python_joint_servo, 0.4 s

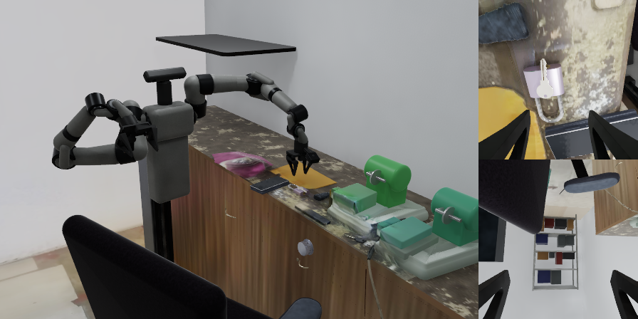R joints 45 74 125 -139 17 -68 -80, 318 -255 309, 79 -1 -61, 1 100 -1, 89. L joints -77 66 -74 -85 74 73 -18, 426 386 105, 0 -1 -100, -25 -97 1, 52. Torso joints 669. Base. Camera 1629 -921 801, -73 60 -34, 63 77 0
right.servo_j([0.793, 1.285, 2.177, -2.419, 0.294, -1.193, -1.404])
right.gripper.move(0.089)
left.servo_j([-1.352, 1.152, -1.298, -1.487, 1.290, 1.269, -0.308])
left.gripper.move(0.052)
torso.move(0.669)
base.move(0.000, 0.000, 0.000)

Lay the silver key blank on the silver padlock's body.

left.servo_j([-1.425, 1.143, -1.375, -1.482, 1.315, 1.278, -0.309])
left.gripper.move(0.056)
base.move(0.000, 0.000, -0.001)
